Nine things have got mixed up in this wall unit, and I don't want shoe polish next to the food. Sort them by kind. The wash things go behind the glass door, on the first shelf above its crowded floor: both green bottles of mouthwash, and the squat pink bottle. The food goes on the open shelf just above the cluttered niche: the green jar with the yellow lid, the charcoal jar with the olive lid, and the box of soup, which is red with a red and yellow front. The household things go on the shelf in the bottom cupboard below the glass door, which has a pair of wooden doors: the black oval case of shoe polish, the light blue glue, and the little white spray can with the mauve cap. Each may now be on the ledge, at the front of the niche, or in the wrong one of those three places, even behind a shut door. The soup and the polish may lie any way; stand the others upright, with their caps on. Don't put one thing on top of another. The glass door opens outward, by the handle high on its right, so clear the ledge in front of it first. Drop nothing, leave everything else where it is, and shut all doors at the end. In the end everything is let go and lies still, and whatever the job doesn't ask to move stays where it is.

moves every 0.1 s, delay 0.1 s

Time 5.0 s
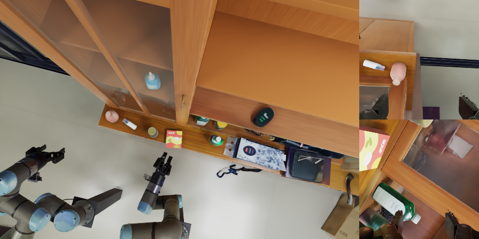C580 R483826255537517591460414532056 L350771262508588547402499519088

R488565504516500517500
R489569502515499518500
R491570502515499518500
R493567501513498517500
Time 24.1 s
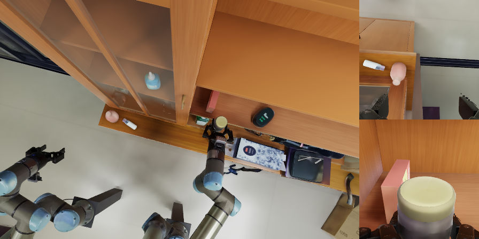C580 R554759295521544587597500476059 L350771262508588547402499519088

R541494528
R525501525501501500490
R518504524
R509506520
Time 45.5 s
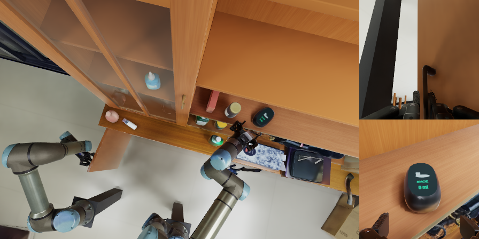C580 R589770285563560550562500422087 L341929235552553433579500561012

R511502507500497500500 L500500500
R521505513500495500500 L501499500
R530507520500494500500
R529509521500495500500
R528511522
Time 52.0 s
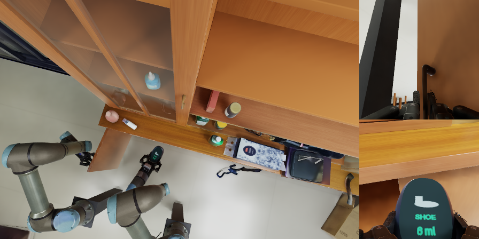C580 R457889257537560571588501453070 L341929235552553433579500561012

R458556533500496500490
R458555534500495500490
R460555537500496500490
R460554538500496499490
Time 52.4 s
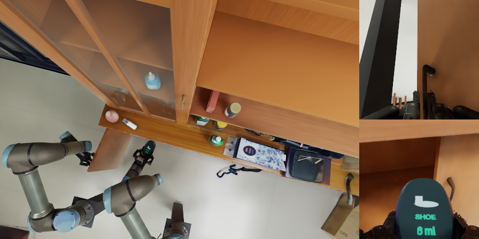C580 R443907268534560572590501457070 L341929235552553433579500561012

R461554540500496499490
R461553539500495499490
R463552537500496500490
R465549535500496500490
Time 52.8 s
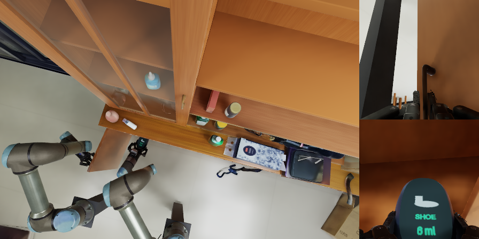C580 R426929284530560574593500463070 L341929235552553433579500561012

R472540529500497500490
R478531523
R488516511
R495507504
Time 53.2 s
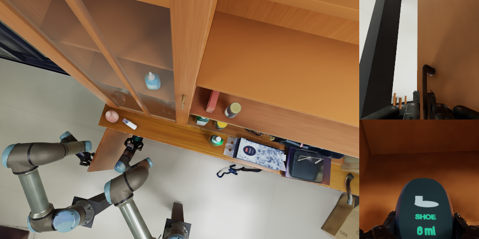C580 R418941293527560575594500466070 L341929235552553433579500561012

hold
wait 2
R504508510
R508516521
R513526536
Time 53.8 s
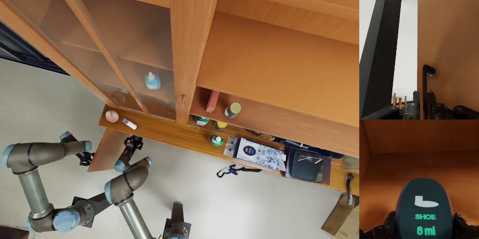C580 R419943296528560575594500465070 L341929235552553433579500561012

R516530541
R518533545
R518533545
R516532543
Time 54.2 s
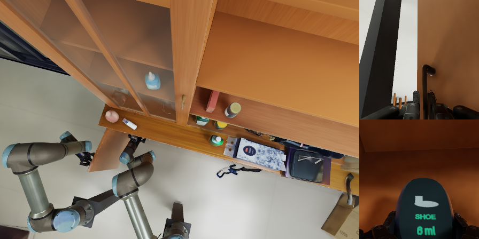C580 R424954312528560575594500465070 L341929235552553433579500561012

R516530541
R513524532
R511519526
R506515516
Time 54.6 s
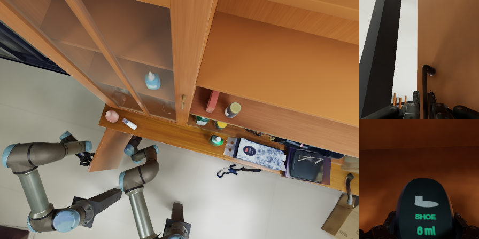C580 R429963324528560575594500465070 L341929235552553433579500561012

R505515513
R503515507
R502514505
R501511501
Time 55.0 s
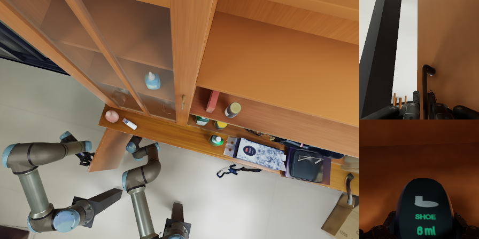C580 R430969328528560575594500465070 L341929235552553433579500561012

R500508501
R500504500
R500502501
hold
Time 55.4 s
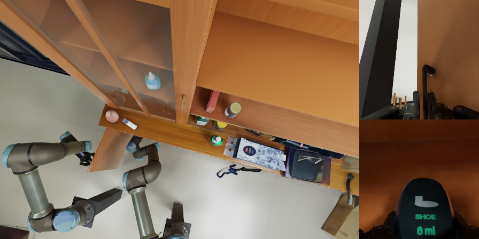C580 R430971328528560575594500465070 L341929235552553433579500561012

hold
hold
R500500500500499500517
R500500500500499500517
R500499499500499500517
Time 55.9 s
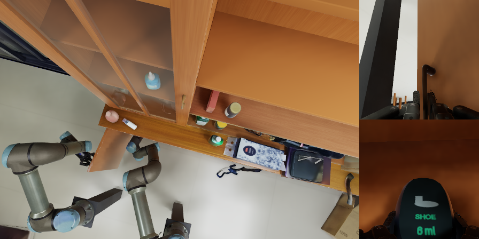C580 R430971328527560575594500466076 L341929235552553433579500561012

R500499500500500500512
R497492491
R493484485
R489478475
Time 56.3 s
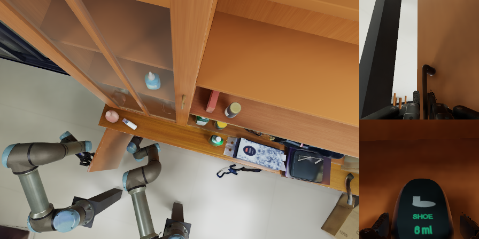C580 R430970325527561575594500466087 L341929235552553433579500561012

R488477473
R486478468
R485480465
R483482461
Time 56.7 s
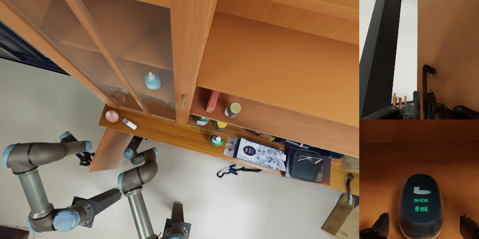C580 R425963313527561575594500466087 L341929235552553433579500561012

R483482460
R489488475
R495493491
R499497502
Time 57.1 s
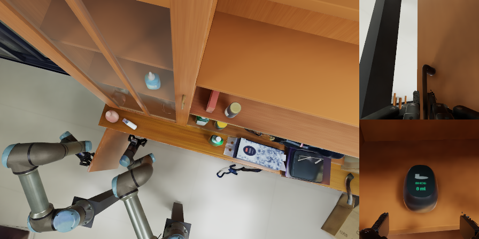C580 R421959303527560575594500466087 L341929235552553433579500561012

R499497501
R499497501
R499498501
hold
hold
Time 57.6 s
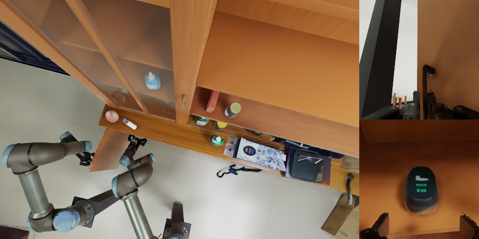C580 R421958303527560575594500466087 L341929235552553433579500561012

R498492495498497501466
R495483490496494503466
R492469482493490505468
R490461478492488507484
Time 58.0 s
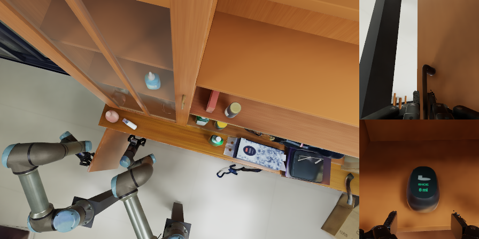C580 R420953300520564574596502472054 L341929235552553433579500561012

R488450473489484507500
R487444471487482507500
R487440470485481506500
R487441471484482505500
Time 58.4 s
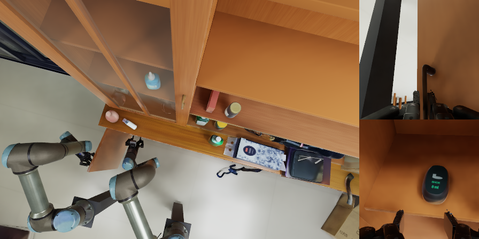C580 R415934289499577564599507493053 L341929235552553433579500561012

R488440474484482503500
R488439475484482502500
R489438478484482500500
R490437480483483499500
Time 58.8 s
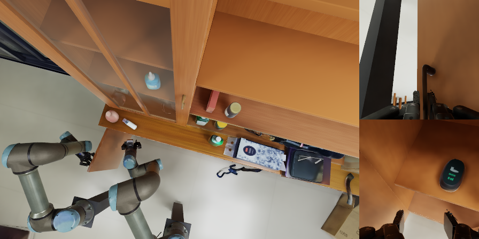C580 R411912280484588545598511514053 L341929235552553433579500561012

R492438484483483496500
R493439486484483495500
R494442493486484494500
R495446496487485493500
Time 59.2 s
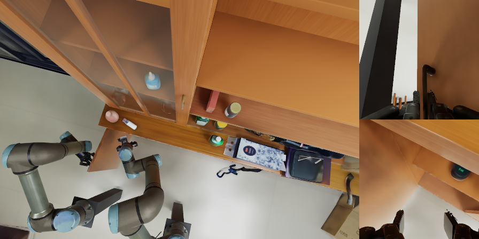C580 R408889274482596522594510533053 L341929235552553433579500561012

R497453503489487492500
R499459506491487492500
R502465515493486492500
R503467520493484491500
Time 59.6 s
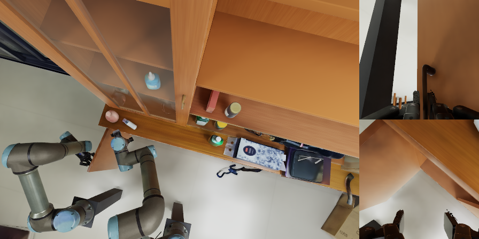C580 R407873276490599507588506548053 L341929235552553433579500561012

R506468532494482489500
R508469538493480488500
R510469546494478487500
R510471547495478486500
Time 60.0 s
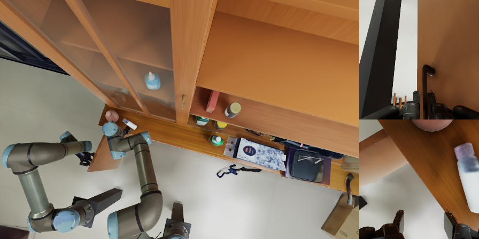C580 R409862288502600499576499565053 L341929235552553433579500561012

R509477542497482488500
R508482536499485490500
R506489525499490493500
R505492519499492494500
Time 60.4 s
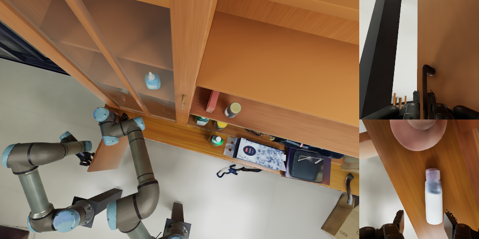C580 R413852304518598499557490582053 L341929235552553433579500561012

R502497509499497497500
R501501504
R500503500
R500503500
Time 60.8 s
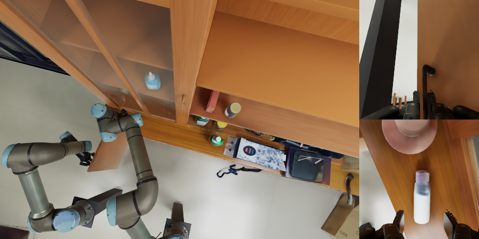C580 R413851306520598499555490583053 L341929235552553433579500561012

R500503500
R500503500
R500502500
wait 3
R503511499
R505521499
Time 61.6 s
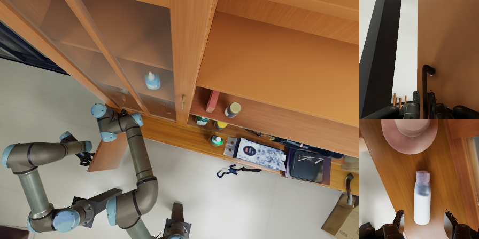C580 R413852306520598499555490583053 L341929235552553433579500561012

R508530499
R508531499
R508532499
R508533498
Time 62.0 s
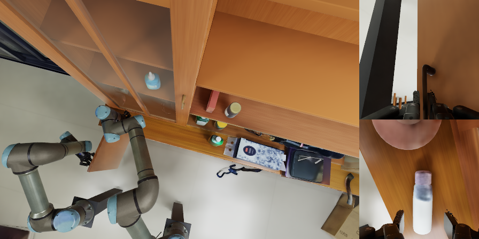C580 R416863306520598499555490583053 L341929235552553433579500561012

R507528499
R506523499
R504515500
R503512499
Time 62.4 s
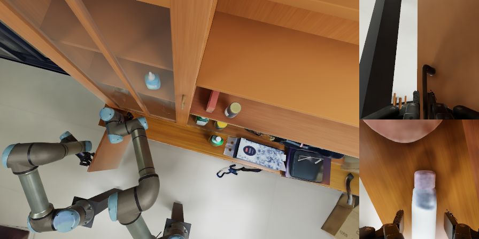C580 R418872306520598499555490583053 L341929235552553433579500561012

R502506499500501500460
R501504499500501500460
R501502500500501500460
R501502500500500500465
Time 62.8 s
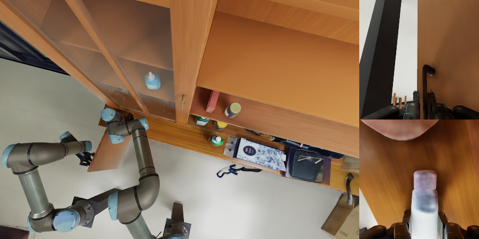C580 R418873306520598499555489583031 L341929235552553433579500561012

R501502499500500500469
R501502499500500500469
R501502498499500500469
R501501498
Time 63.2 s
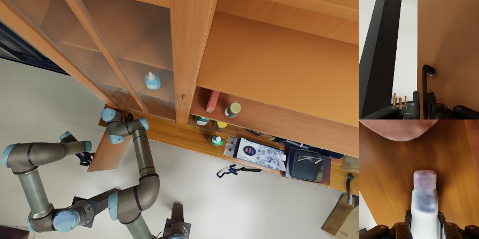C580 R418873306520598499556489582031 L341929235552553433579500561012

R501501498
hold
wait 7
R500490500
R500478500
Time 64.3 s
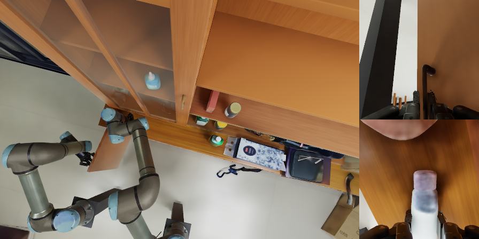C580 R418873306520598498556490583031 L341929235552553433579500561012

R500464500
R500456501
R499461498
R499468496501500501490
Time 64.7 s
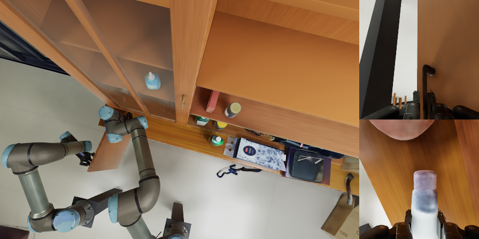C580 R418861305520598498556490583031 L341929235552553433579500561012

R498481487501501504490
R497490479501501506490
R497503469501503510490
R497509464502505513490
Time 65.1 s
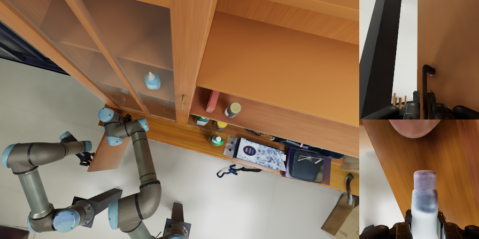C580 R417858298514599498557494582031 L341929235552553433579500561012

R498519459504507517490
R498524457506508519490
R500529460508509518490
R501528465509509517490
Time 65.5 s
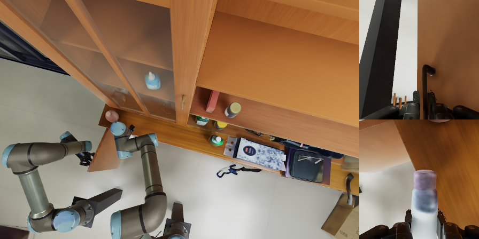C580 R417867283491600503565503576031 L341929235552553433579500561012

R502529472510509515490
R503529477511509514490
R504531483512510512490
R505533485513510511490
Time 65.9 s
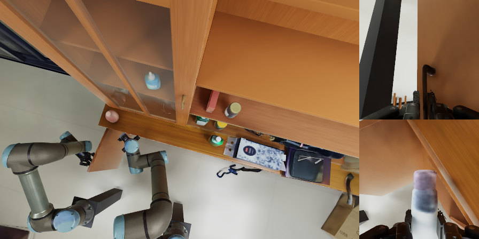C580 R418877275476596516572506569031 L341929235552553433579500561012

R507537489513511509490
R508537492513512509490
R510538497514514508490
R511538500515515508490
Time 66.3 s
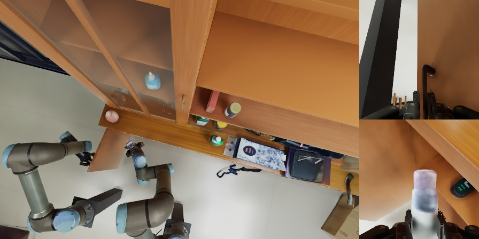C580 R420890271468588536581505559031 L341929235552553433579500561012

R513539506515517506490
R515540509515518506490
R517541514516520505490
R518542517517522505490
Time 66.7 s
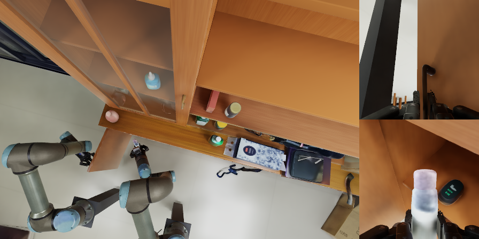C580 R426907274473574562592502538031 L341929235552553433579500561012

R519543522517524504490
R520544523518525503490
R521545526519525501490
R522545525519526500490
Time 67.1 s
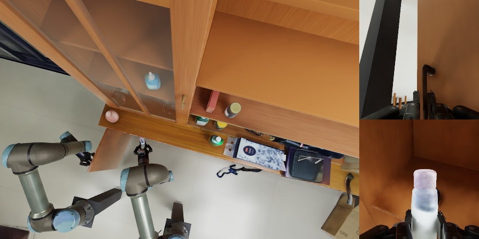C580 R433923283493556582600501508031 L341929235552553433579500561012

R523545527518526499490
R523545527518526498490
R524544528518525496490
R524543528517525495490
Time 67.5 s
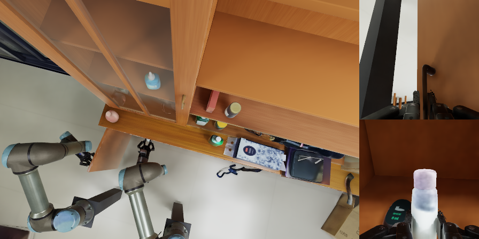C580 R441938292519538590598501479031 L341929235552553433579500561012

R523539527514522494490
R521535527511519494490
R519526525507512496490
R517520524504507498490
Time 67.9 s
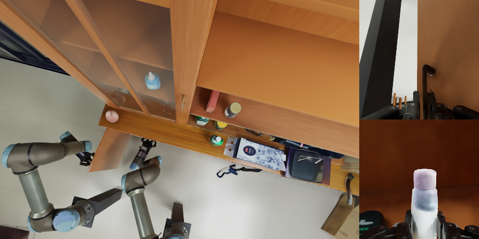C580 R449952302545521587589500454031 L341929235552553433579500561012

R514513521502503499490
R511509518
R507508513
R505508510
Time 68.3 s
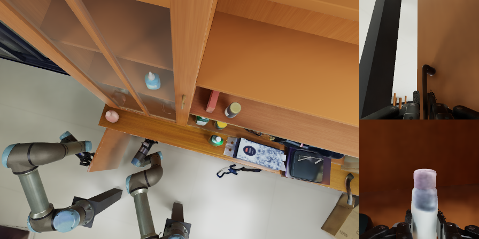C580 R454958310549518585587500450031 L341929235552553433579500561012

R503509506
R502508503
R501505501
hold
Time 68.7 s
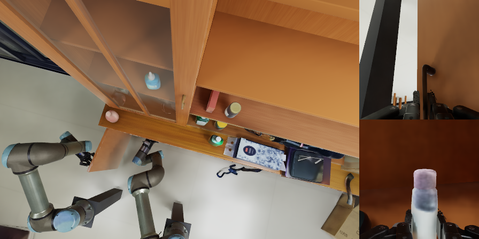C580 R455961311549518585587500450031 L341929235552553433579500561012

hold
hold
R500505501
R500511501
R500513500
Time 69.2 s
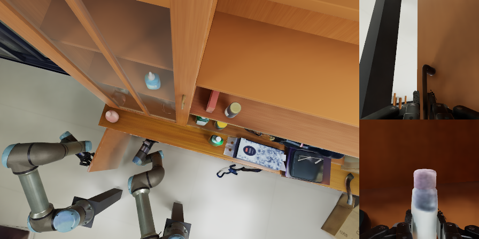C580 R455963312549517585587500450031 L341929235552553433579500561012

R500511499
R500506500
R500503500
hold
